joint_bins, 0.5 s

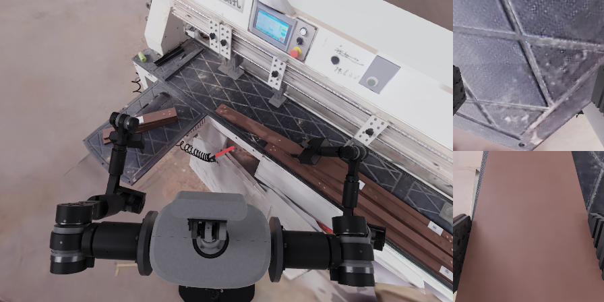R joints -84 59 106 -111 66 94 -47, 518 -375 97, 40 53 -75, 81 -58 2, 66. L joints -111 -90 103 -109 -4 129 -14, 488 437 73, 0 2 -100, -1 -100 -2, 80. Camera -112 -35 1287, 45 1 -89, 4 -100 1

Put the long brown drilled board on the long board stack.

106 85 198 126 174 180 130 78 128 128 128 128 128 128 128 255
